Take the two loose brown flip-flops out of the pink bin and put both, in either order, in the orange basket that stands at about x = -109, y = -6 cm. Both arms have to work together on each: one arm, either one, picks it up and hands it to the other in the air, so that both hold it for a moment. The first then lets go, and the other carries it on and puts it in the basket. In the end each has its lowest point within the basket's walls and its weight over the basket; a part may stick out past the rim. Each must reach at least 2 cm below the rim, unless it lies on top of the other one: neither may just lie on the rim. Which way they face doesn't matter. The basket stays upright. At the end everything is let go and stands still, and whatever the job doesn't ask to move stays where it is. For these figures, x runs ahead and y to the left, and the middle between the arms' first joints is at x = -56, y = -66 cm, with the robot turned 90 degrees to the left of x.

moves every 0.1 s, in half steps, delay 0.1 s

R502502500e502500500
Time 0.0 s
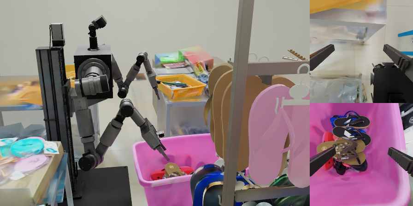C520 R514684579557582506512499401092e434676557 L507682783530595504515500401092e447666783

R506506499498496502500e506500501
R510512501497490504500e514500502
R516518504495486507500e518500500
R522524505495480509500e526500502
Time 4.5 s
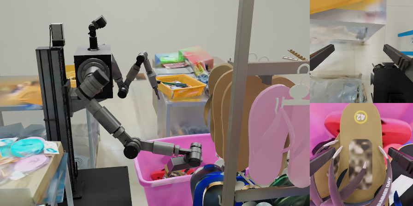C520 R529733615478581555594502534092e477666569 L507682783530595504514500401092e448666783

R497514510
R497510506
R497508506
R497504504500500500460
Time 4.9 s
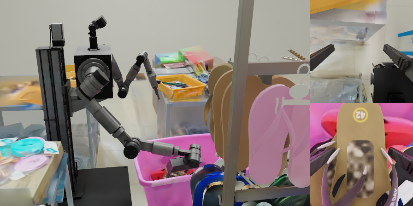C520 R528736617478581555594502534092e476666570 L507682783530595504514500401092e448666783

R500500500500500500460
R500500500500500500460
R500500500500500500460
R500500500500500500460
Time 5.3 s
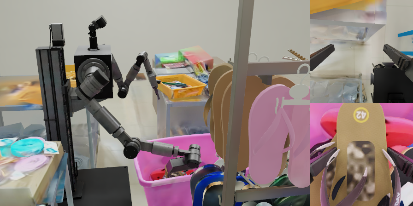C520 R528736617478580555594502534083e476666570 L507682783530595504514500401092e448666783

R501488496
R503476492
R501474492
R501474494
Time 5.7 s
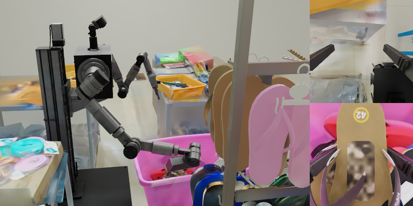C520 R528734617477581555594503535083e476666570 L507682783530595504514500401092e448666783

R501476494
R501488496
hold
hold
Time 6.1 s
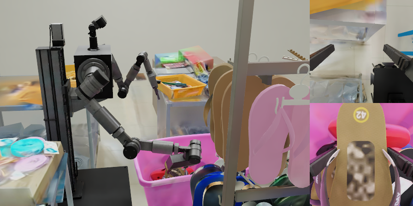C520 R528730616477581555594503535083e476666569 L507682783530595504514500401092e448666783

hold
R506484501500500498490e502498500
R522442505503502494490e508494499
R537394507506504489490e518488498
R540360505506504485490e524482499
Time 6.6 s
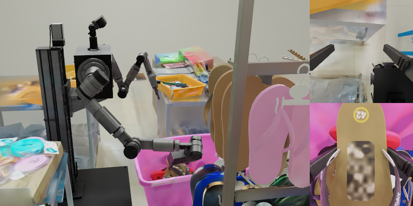C520 R531721616480580556594500533083e478665569 L507682783530595504514500401092e448666783

R528346500504502482490e528480500
R513350494502502482490e528478500
R501372490500502484490e527480498
R493404489500502488490e520482499
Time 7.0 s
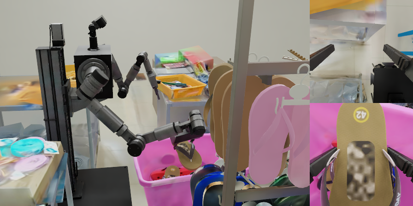C520 R536689616492580559594487531083e483662569 L507682783530595504514500401092e448666783

R495444493499502492490e512490500
R498480498e506496499
hold
hold
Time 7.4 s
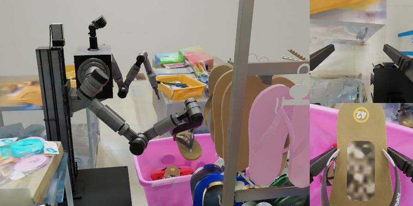C520 R535679615496581559594482530083e485660569 L507682783530595504514500401092e448666782

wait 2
L508498473498508500500e510498487
L523486402496526499500e535492454
L534466327494546497500e560482417
L532442284495558493500e571468391
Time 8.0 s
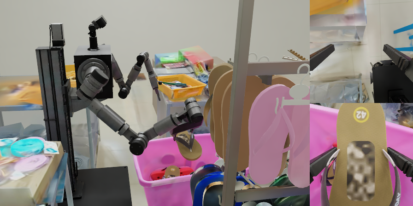C520 R535679615496581559594482530083e485660569 L510680768530595498500498400092e452664776

L517424284499560490500e568456386
L504422323502552486500e554454402
L497446391502532488500e531468438
L498478457501512496500e511486475
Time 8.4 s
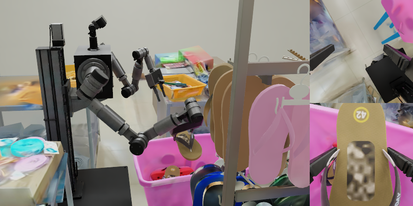C520 R535679615497581559594482530083e485660569 L513665727534593485461499408092e465657755

L499496492
hold
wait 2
L508494485503508496500e506494497
L528476443505526491500e520476485
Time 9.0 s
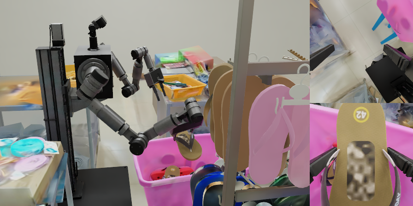C520 R535679615497581559594482530083e485660569 L513664724535592484457501410092e467654752

L547456395510548485500e538452471
L552442358515566478500e548432462
L544436340518572474500e546422456
L534440341520570474500e543416451
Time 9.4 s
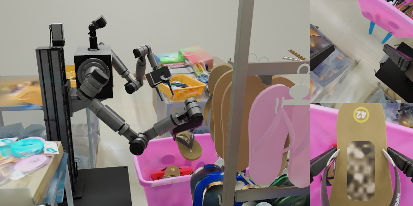C520 R535679615497581559594482530083e485660569 L522655700539590478427516434092e474644746

L521450360519560476500e534418456
L511462392517546482500e523434465
L505478436512528489500e511458477
L501492478505510497500e503484490
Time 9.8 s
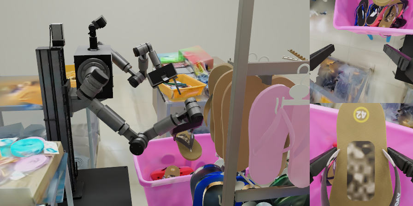C520 R535679615497581559594482530083e485660569 L526646673542587473411534471092e480630738

L501496496
hold
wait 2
R504494527e506498517
R511474594497500492490e516492563
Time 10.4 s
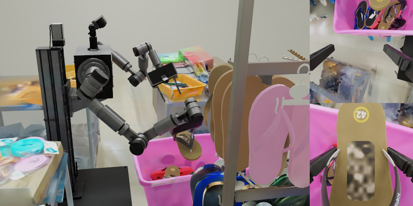C520 R535678615497581558594483530083e486659571 L526645671542587473410536474092e481628737

R514444663496502481490e520486608
R503416698501502476490e515476629
R489408682504502474490e506472620
R485432621504502482490e499478579
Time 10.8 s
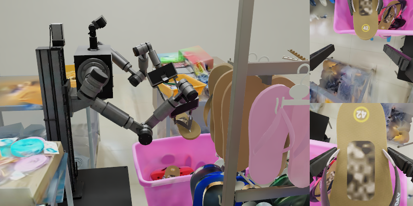C520 R537665649509581557591470528083e489656589 L526645671542587473410536474092e481628737

R492470547503500492490e498492530
R499496508
hold
hold
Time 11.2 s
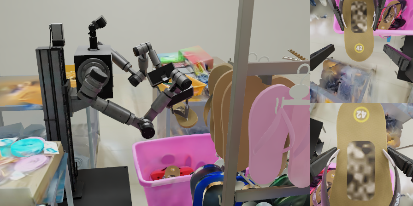C520 R535659660514580559590465527083e489654598 L526645671542587473410536474092e481628737

hold
hold
L513526492502498500500e498506500
L539576479508496499500e492518497
L541584481510496497500e490520497
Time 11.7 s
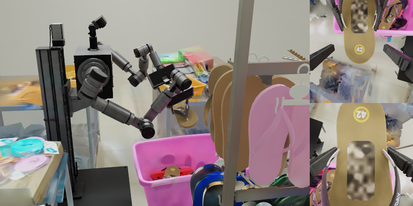C520 R535659660514580559590464527083e489654598 L529649669542587475410536474092e480629737

L517540492e496510499
L502508498
hold
hold
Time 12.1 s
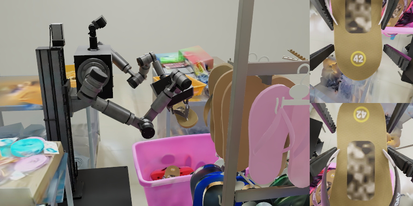C520 R535659660514580559590464527083e489654598 L533658668543588479411538474092e479631737

hold
L500500500500500500460
L500500500500500500460
L500500500500500500460
L500500500500500500460
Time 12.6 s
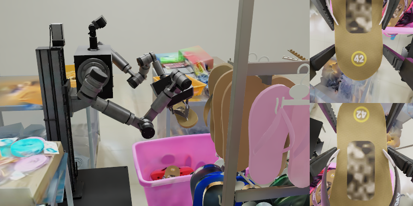C520 R535659660514580559589464527083e489654598 L533658668543588479411538474080e479631737

L500500500500500500460
L500500500500500500460
hold
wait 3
R498500500500500500514
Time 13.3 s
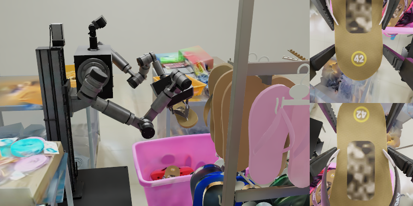C520 R535659660514580559589464527083e489654598 L533658668543588479411538474080e479631737

R498500500500500500509
R500500500500500500507
hold
hold
